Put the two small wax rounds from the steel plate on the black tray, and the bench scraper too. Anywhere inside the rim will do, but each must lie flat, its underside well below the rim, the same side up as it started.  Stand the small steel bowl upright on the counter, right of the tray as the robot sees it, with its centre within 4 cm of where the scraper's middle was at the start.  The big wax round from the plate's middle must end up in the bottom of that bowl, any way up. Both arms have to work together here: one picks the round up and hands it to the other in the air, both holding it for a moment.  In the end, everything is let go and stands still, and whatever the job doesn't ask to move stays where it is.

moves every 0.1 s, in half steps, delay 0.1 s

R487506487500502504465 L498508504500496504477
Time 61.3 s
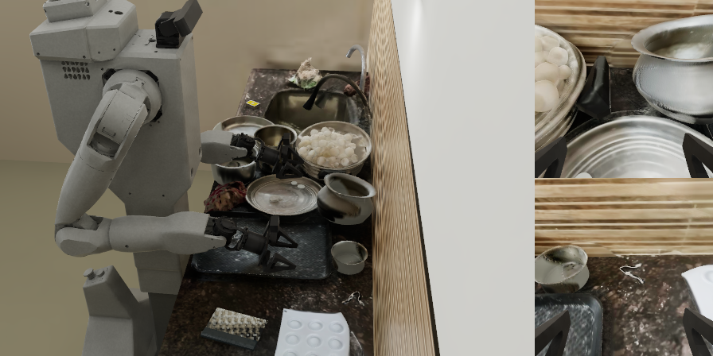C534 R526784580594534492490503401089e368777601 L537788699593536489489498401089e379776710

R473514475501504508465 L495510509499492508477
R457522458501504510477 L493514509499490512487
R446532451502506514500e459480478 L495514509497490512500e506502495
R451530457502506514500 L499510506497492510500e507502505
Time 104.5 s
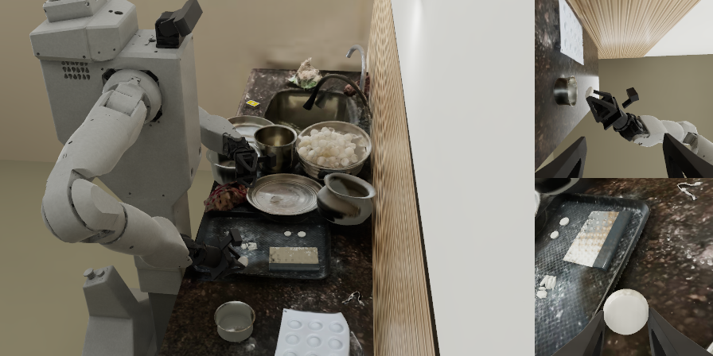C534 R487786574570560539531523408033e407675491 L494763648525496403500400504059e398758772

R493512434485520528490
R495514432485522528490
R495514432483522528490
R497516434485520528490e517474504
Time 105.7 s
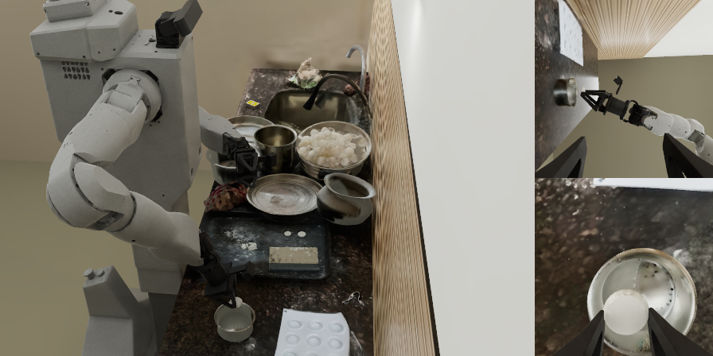C534 R483796547541591501491505401033e411668491 L495763649526496403499400504059e399758772

R497514492497506508490
R497514492497506506490
R499514494497506506490
R495516494497506508490
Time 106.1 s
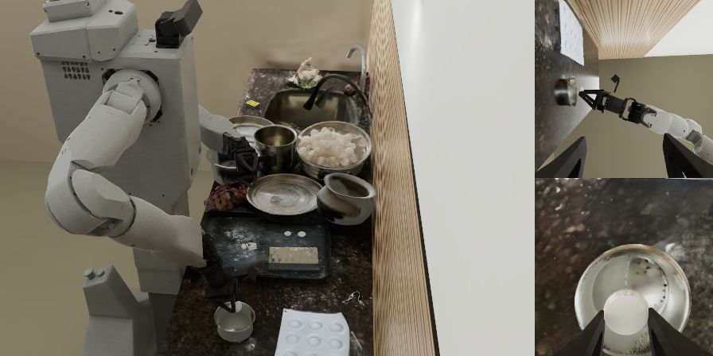C534 R483799545536593497487501401033e410672491 L494763649525496403499400504059e399758773

R498510498498504504490
R498504498
hold
hold
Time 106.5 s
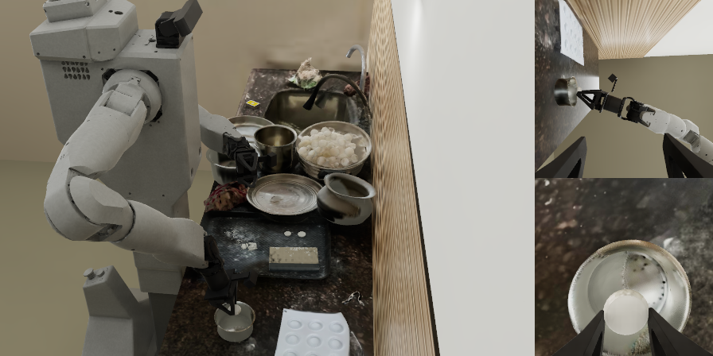C534 R482800545534594495485500401033e408676490 L494763649525496403499400504059e399758773

hold
R510518497
R519534494
R518546496
R506544501
R504536502
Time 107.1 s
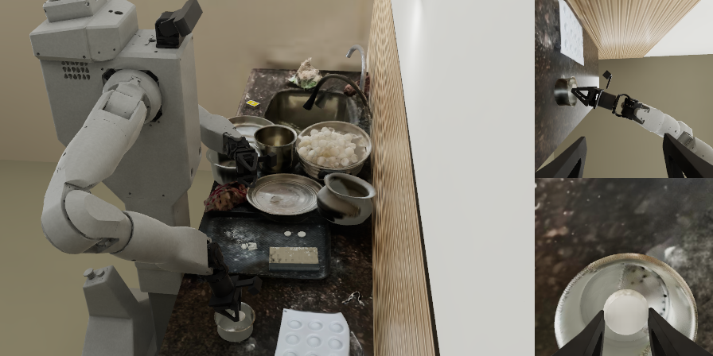C534 R485806544534594495485500401033e406685491 L494763649525496403499400504059e399758773

R506524499
R506518499
R504516500
R502516500
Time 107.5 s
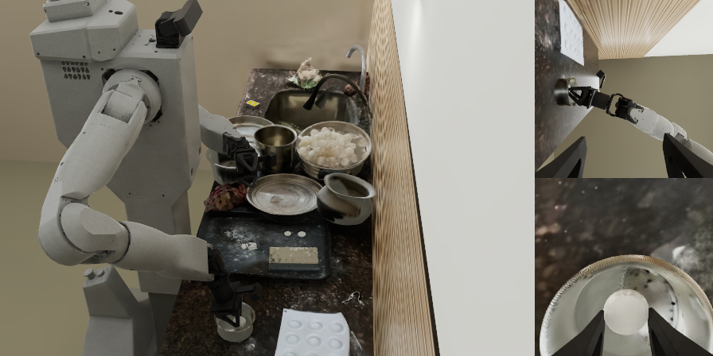C534 R485811544534594495484500401033e403692491 L494763649525496403499400504059e399758773

R502516500
R502516498
R502516498
R500510500
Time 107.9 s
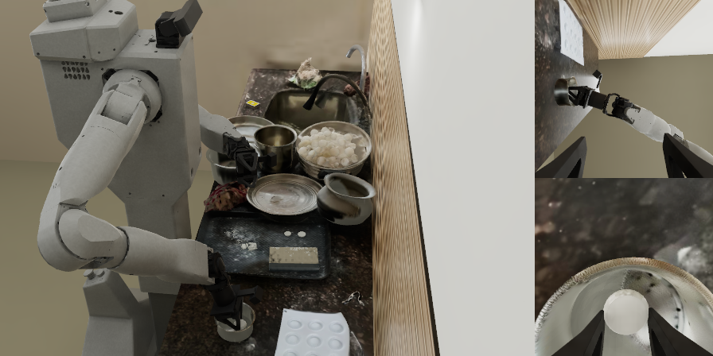C534 R486814544534594495484500401033e401696492 L494763649525496403499400504059e399758773

hold
R502500500500500500514
R502500498500500500512
R502500498500500500510
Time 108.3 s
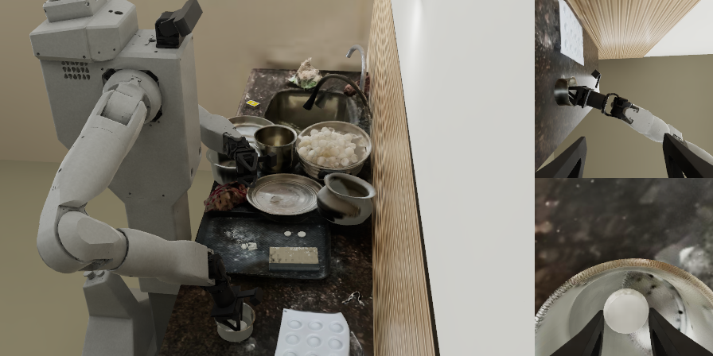C534 R486815544534594495484501401039e401698492 L494763649525496403499400504059e399758773

hold
hold
hold
R496482500
R494466501
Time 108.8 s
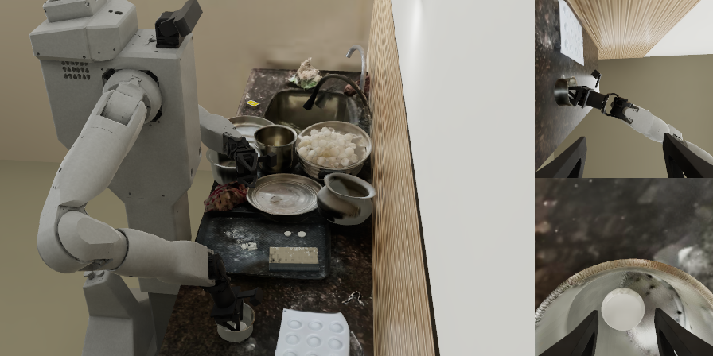C534 R486815544534594495484500401044e401696492 L494763649525496403499400504059e399758773

R492452499
R492448499
R488446499
R486446502
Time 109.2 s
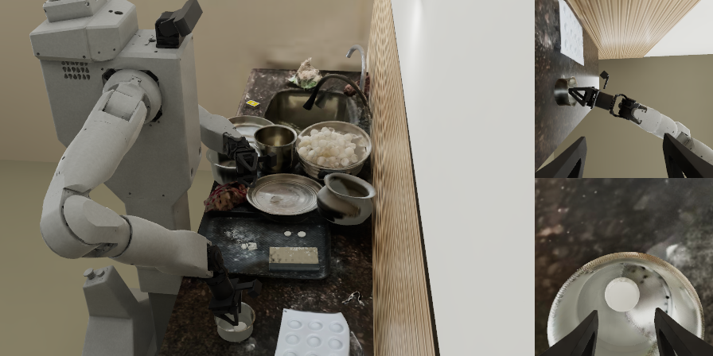C534 R485806544534594495483500401044e405685491 L494763649525496403499400504059e399758773

R484448500
R488448499
R496464498
R502484498
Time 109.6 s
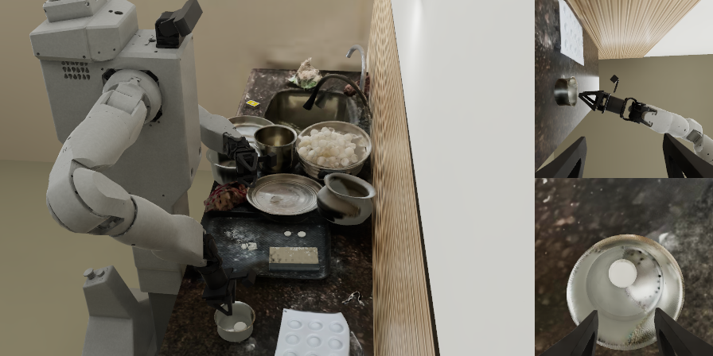C534 R481798544533594495484500401044e411670491 L494763649525496403499400504059e399758773

hold
hold
hold
hold
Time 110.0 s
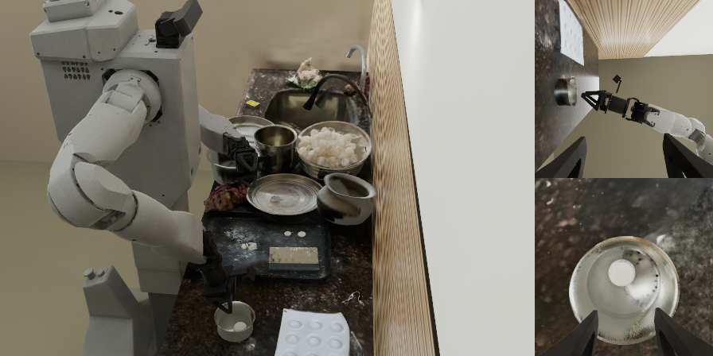C534 R481796544533594494485500401044e411668491 L494763649525496403499400504059e399758773

hold
hold
hold
hold
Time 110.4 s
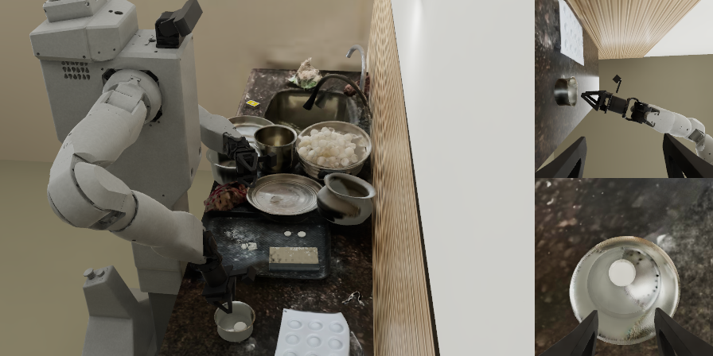C534 R481796544533594494484500401044e411668491 L494763649525496403499400504059e399758773

hold
hold
hold
hold
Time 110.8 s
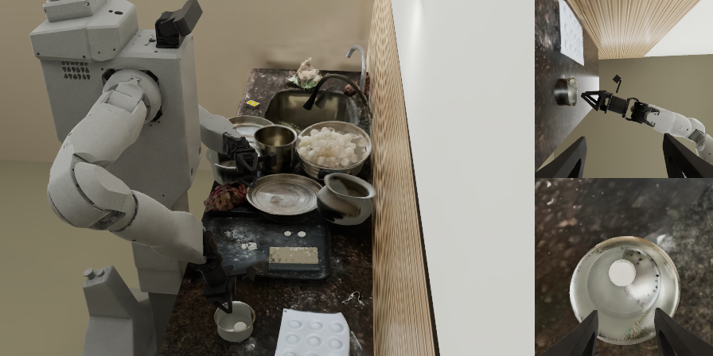C534 R481796544533594495484500401044e411668491 L494763649525496403499400504059e399758773

hold
hold
hold
hold
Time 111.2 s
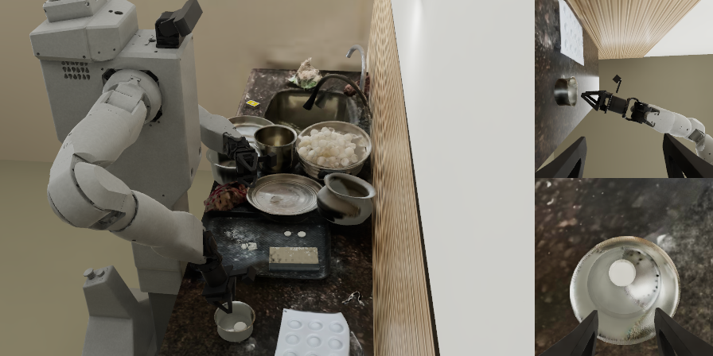C534 R481796544533594495484500401044e411668491 L494763649525496403499400504059e399758773

done
